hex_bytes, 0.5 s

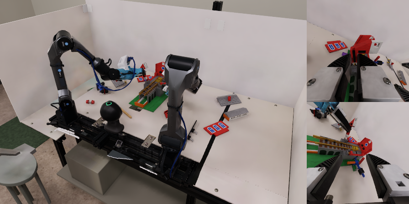R 80 552 1002, -38 37 85, 57 -64 53, 70. L -66 574 1114, 63 33 70, 75 -49 -44, 16. Camera 840, 0 57 82, 100 0 0

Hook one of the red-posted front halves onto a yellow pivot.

80080080080080080041F7C47DB817800800800FFF
